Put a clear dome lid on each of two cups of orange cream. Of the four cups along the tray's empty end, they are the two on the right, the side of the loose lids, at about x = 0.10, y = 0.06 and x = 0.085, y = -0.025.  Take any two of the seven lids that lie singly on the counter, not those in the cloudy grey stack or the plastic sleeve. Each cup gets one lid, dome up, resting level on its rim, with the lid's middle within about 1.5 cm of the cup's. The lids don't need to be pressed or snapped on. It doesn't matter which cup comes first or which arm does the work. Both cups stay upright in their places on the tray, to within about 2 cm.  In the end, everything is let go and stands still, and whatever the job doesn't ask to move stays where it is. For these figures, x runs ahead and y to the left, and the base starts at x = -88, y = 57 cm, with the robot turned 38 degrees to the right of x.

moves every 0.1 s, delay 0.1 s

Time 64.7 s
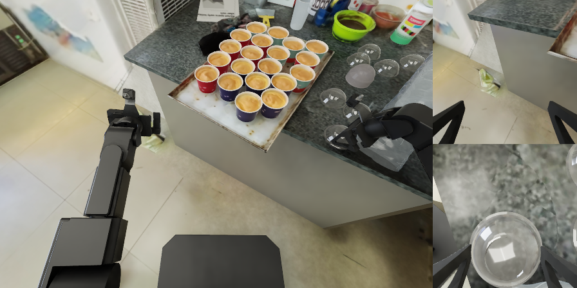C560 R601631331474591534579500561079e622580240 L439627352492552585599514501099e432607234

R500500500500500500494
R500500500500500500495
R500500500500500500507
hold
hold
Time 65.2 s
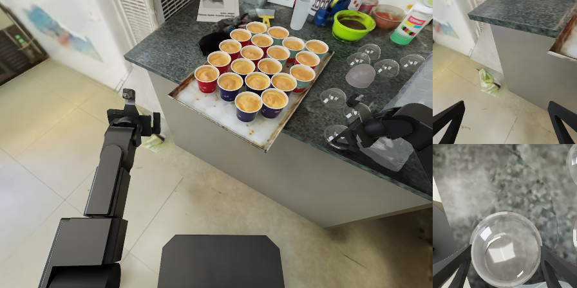C560 R601631331474591534579500561079e622580240 L439627352492552585599514501099e432607234

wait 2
R499488500
R497477501
R486460505
R478448510503500500500
R463445518505500500500
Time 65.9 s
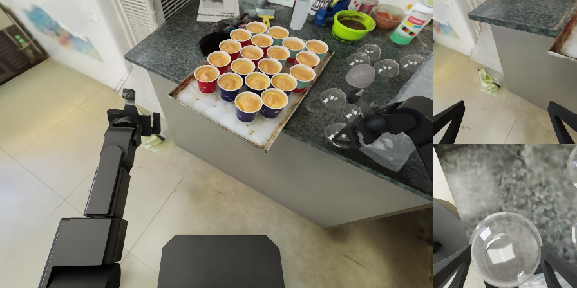C560 R597620332477592531581501558079e621580244 L439627352492552585599514501099e432607234

R449451520505499501500e494497525
R435462520504498502500e489498532
R437470517502497499500
R434478519503498500500
R430483519502498502500e473502539
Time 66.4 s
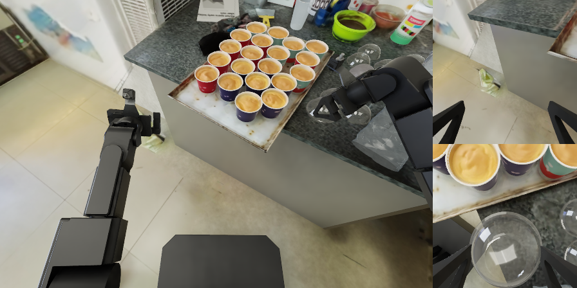C560 R572607342478591534583499556079e614581256 L439627352492552585599514501099e432607234

R432488517501498502500e476496539
R437490518502497500500
R435498518501499500500
R432506516
R446512514e471494529
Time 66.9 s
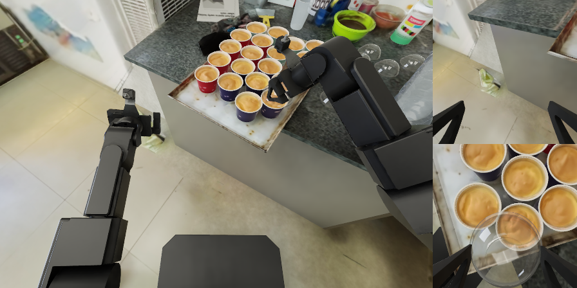C560 R540604352476591535582499557079e599582273 L439627352492552585599514501099e432607234

R459515513e481490524
R481517507
R490517503
R496511500
R501507499e503497501
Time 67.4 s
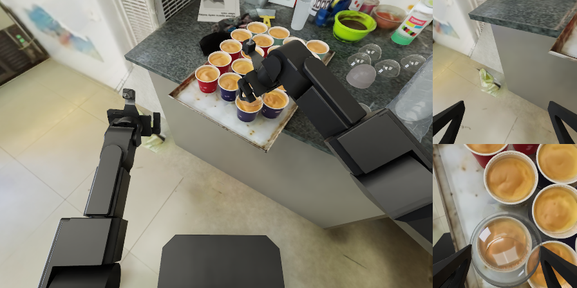C560 R528609356476591535582500557079e590581281 L439627352492552585599514501099e432607234

R501504498e505497500
R503502499
R505499501
R505499501
R505500500
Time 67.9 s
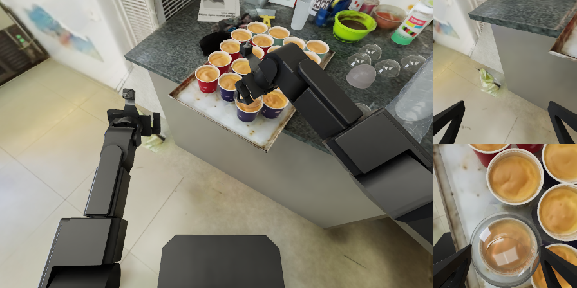C560 R527610356476591534582500558078e590581281 L439627352492552585599514501099e432607234

R505500501
R504500500
hold
hold
hold
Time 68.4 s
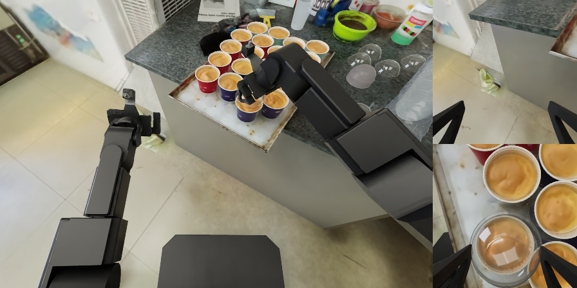C560 R528610356476591535582500557078e591581281 L439627352492552585599514501099e432607234

hold
R499502499
R499505498
R499508496
R499509495
R500510495e506496501
R500513495e507495501
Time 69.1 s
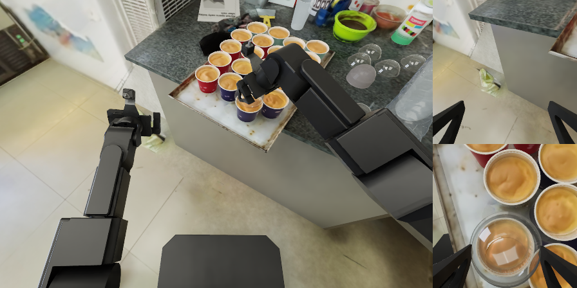C560 R527613355475590535582501557078e591580281 L439627352492552585599514501099e432607234

R502512496
R500504500
R500502500
hold
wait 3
R500501500500501500522
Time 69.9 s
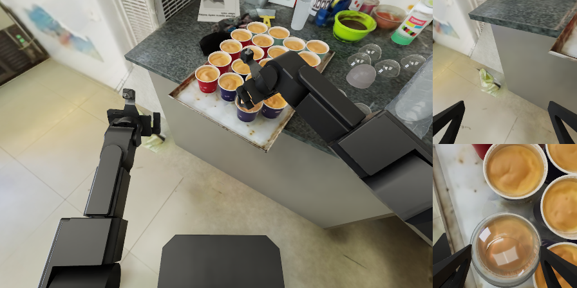C560 R528614355476591535582500557078e593580281 L439627352492552585599514501099e432607234

R499501500500501500522
R499501500500500500516
hold
hold
hold
